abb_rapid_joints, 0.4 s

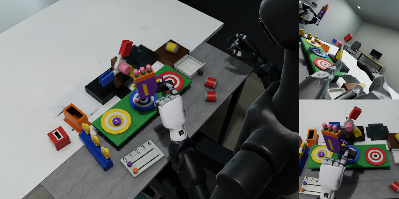R joints -1 -13 -30 -2 19 -23 27, 372 -315 191, 55 81 20, 64 -56 52, 27, tips 12 97 168, 13 142 186, -2 93 119, -22 96 123, -41 100 123. L joints -5 2 -22 -17 98 7 38, 383 42 219, 83 -55 -6, -1 -11 99, 28, tips 31 107 165, 32 157 173, 30 105 106, 50 108 102, 68 113 99. Camera -67 579 1036, 43 -45 -78, -72 -70 0
T_ROB_R: MoveAbsJ [-1.0,-13.0,-29.6,-1.5,19.3,-22.7,27.2], vmax, fine, tool0;
T_ROB_R: g_MoveTo 26.7;
T_ROB_R: Set_thumb [12.1,97.2,168.2];
T_ROB_R: Set_index [12.8,142.4,185.6];
T_ROB_R: Set_middle [-2.2,92.7,118.5];
T_ROB_R: Set_ring [-21.6,96.4,123.4];
T_ROB_R: Set_little [-40.7,99.8,122.6];
T_ROB_L: MoveAbsJ [-4.6,2.1,-22.3,-17.1,97.9,6.8,38.5], vmax, fine, tool0;
T_ROB_L: g_MoveTo 27.7;
T_ROB_L: Set_thumb [30.7,106.9,164.9];
T_ROB_L: Set_index [32.3,157.2,173.5];
T_ROB_L: Set_middle [30.4,105.4,105.7];
T_ROB_L: Set_ring [50.5,107.9,102.3];
T_ROB_L: Set_little [67.5,113.4,99.3];

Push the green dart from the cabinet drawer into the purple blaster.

T_ROB_R: g_MoveTo 32.9;
T_ROB_R: Set_thumb [12.1,98.0,167.9];
T_ROB_R: Set_index [12.8,142.1,185.5];
T_ROB_L: MoveAbsJ [-4.6,4.3,-21.0,-23.1,113.2,3.6,28.4], vmax, fine, tool0;
T_ROB_L: g_MoveTo 4.4;
T_ROB_L: Set_index [32.3,156.7,173.4];
